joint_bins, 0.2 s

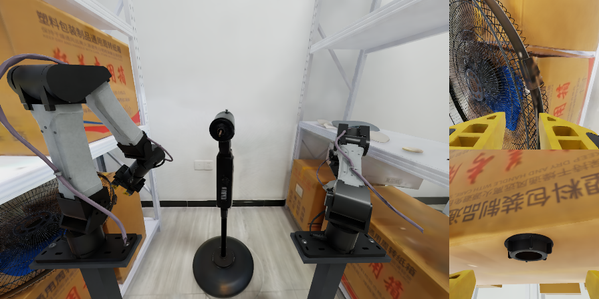R joints -35 160 122 -44 32 -106, 382 -680 646, -21 -49 -85, 93 -36 -2, 80. L joints -15 90 32 -27 -46 -11, 245 371 777, 25 68 -69, 9 -72 -69, 24. Camera -308 -4 1127, 95 -3 -32, -3 -100 2

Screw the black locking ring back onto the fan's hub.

128 128 128 128 128 128 217 128 129 129 127 128 127 64
